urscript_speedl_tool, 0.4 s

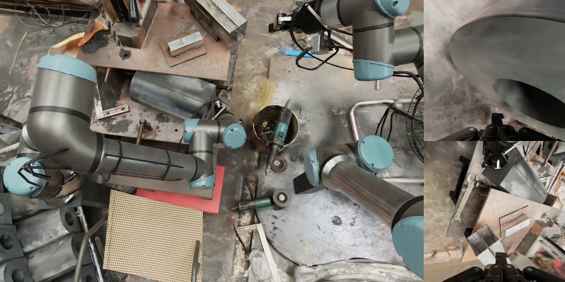R 167 623 537, -57 72 39, -82 -50 -28, 0. L 13 1011 461, -16 75 65, -22 -67 71, 0. Camera 1035, -1 95 31, 100 1 0

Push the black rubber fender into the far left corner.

speedl(in_tool([0.000, 0.000, 0.000, 0.00, 0.00, 0.00]), a=5) # right
rq_move(255) # right
speedl(in_tool([0.025, -0.007, -0.015, 0.00, 0.00, 0.00]), a=5) # left
rq_move(255) # left
